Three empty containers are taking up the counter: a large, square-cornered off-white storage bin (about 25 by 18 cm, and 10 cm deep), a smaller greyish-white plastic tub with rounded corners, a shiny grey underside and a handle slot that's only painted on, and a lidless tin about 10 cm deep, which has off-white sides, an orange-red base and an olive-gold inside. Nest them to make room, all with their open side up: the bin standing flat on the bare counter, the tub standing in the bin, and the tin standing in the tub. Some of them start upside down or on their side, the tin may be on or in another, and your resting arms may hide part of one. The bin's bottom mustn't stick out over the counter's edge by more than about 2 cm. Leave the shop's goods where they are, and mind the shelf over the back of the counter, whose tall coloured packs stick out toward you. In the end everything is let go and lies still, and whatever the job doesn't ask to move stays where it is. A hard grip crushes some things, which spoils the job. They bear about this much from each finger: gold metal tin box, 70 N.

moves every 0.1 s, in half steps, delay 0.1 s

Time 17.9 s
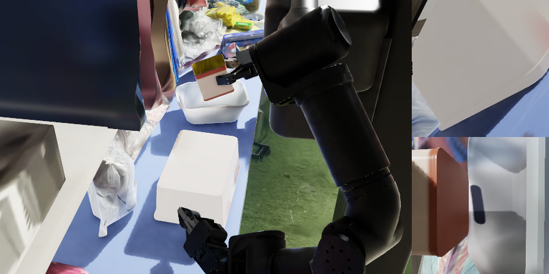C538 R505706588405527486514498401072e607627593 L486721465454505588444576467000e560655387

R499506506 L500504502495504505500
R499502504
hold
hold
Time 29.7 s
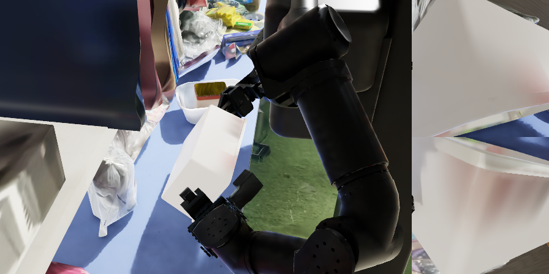C538 R502714535428535439444419519000e592635602 L487714471462535586558581492000e554645375

R502492489 L508490511
R502492489 L508490511
R502492489 L508492511
R502492489 L508492511
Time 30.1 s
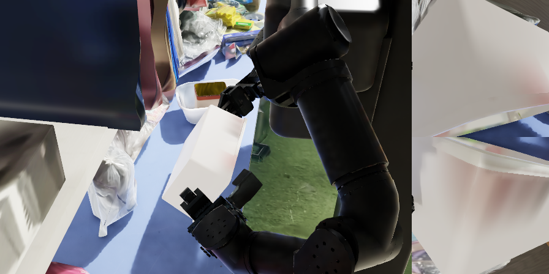C538 R502714535429535439444419519000e592634602 L487714471463535586558581493000e554645375

R502492489 L510492511
R502492489 L510492511
R502492489 L510492511
R502492489 L510492511
R502492489 L510492511
R502492489 L510492511
R502492489 L510492511
R504492489488502488500 L512492510505498483500
R508492489478506475500 L516492510509494468500
R510494488475506472500 L516494510510492464500
R508498487475506472500 L514500510510492464500
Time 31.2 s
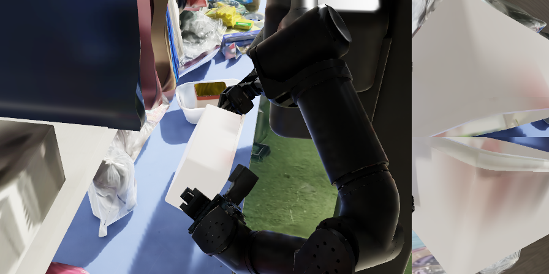C538 R503714535431539439434432531000e591634603 L488715471465539585573569499000e554644375

R506500489477508471500 L512500510510492464500
R506502489477508471500 L514500512508492464500
R508502489477508471500 L512500512508490464500
R506504489477510471500 L512502514510490464500
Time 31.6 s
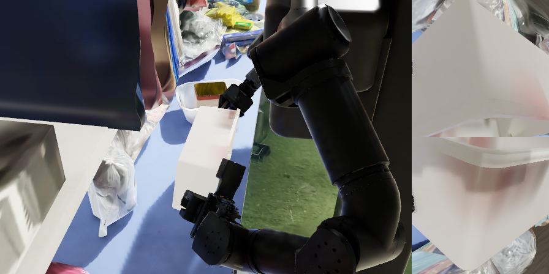C538 R504716535435544438424454546000e591634603 L489717471469544584588547508000e555645376

R506508489479510471500 L512504514510490464500
R506508489479510471500 L512506512508488464500
R506502487479510471500 L510498513506488464500
R504496487479512471500 L510494513508488464500
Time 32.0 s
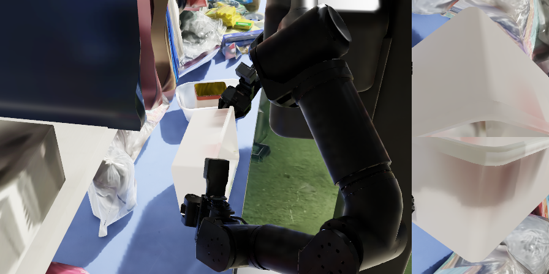C538 R505720535440549437422480559000e591634603 L490720471474549583596521518000e557646377

R504494487477512471500 L510492513508488464500
R506496487479510471500 L512494512508488464500
R506496487481510471500 L511490514507488466500
R504492487479512471500 L508492513506488464500
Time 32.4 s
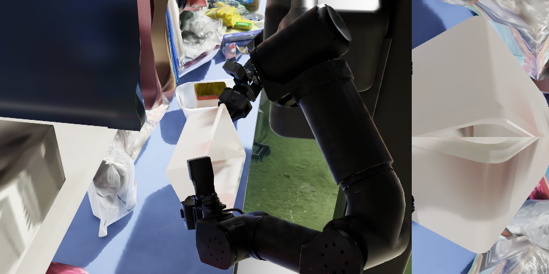C538 R506721535445554436427506568000e591634603 L492721471479554582596494528000e558646378

R504492487479512471500e507500495 L509490515506488464500
R506494487481512471500 L507490515507486466500
R504494487481514471500 L505490515507486466500
R504496487481512471500 L505492515507486466500
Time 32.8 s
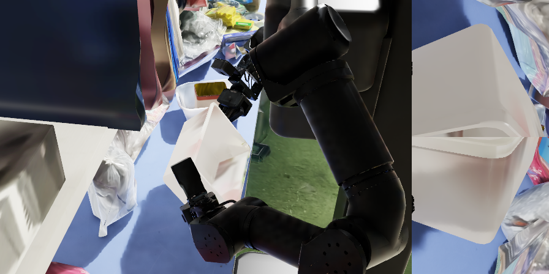C538 R508722535451558435439531573000e591634603 L493723471485558580587469538000e558648379

R502498488481514473500 L503494516507486466500
R498498488481514473500 L502496514505484467500
R498500486481514471500 L500498514505484467500
R496502488483514470500 L502500514504484465500
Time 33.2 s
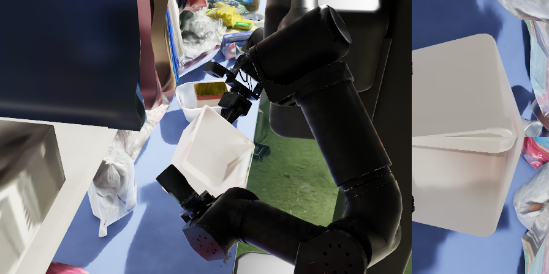C538 R509724534457560433458552574000e590636602 L494724471491560579571448548000e558652383

R496506488483516470500 L503504516504484465500
R496506488483516472500 L501506516505484467500
R496510488483516470500 L501508516502482465500
R496512488483516470500 L503510516502482465500
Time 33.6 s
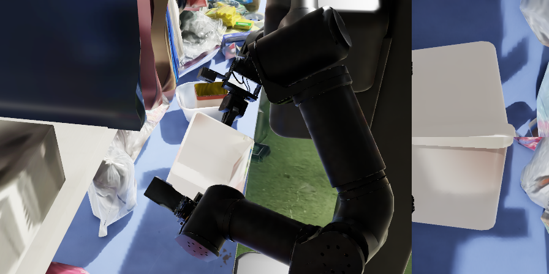C538 R510728534464563431481567572000e588640601 L495728472497563577549433556000e556658389

R494512491486514474500 L501510516503484469500
R496512490488512478500 L500510514504488475500
R498510490489510482500 L500508512503490479500
R498504488492506489500 L500502510502494488500
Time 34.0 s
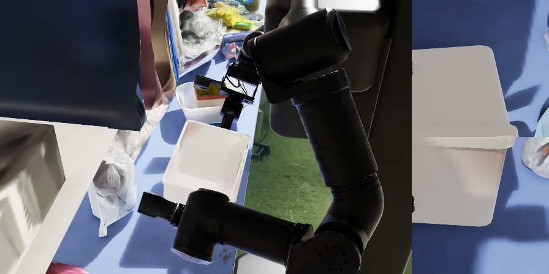C538 R510731534468564430501574567000e586644599 L496732472501564577530427561000e555663396

R496502490495504493500 L500500512504494489500
R500504490492506489500 L502502512504494487500
R502506489492506487500 L500504512504492487500
R500504490492504491500 L498502512504494489500
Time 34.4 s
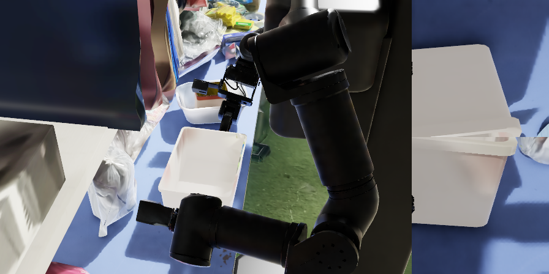C538 R509733534470565430509575565000e585646597 L496734472503564576521425563000e554665399

R500502490495502497500 L500500512503498493500e489498494
R502500489 L500498512e489494484
R502498488 L506496509
R502498488 L506496509
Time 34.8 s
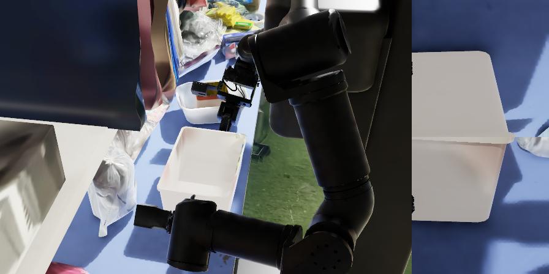C538 R509734534470564430511576565000e584647597 L495734472504564576518424563000e552665399

R502496489 L506496511
R502496489 L506494511
R502496489 L506494511
R502496489 L506494511
R502496489 L506494511
R502496489 L506494511
R504496489 L506494511
R502496489 L506494511
R502496489 L506494511
R504496489 L506494511
R504496489 L506494511
R508490509496498499538 L501490492
R513486528496498499538 L497484472
R515468540506514499530 L496462454
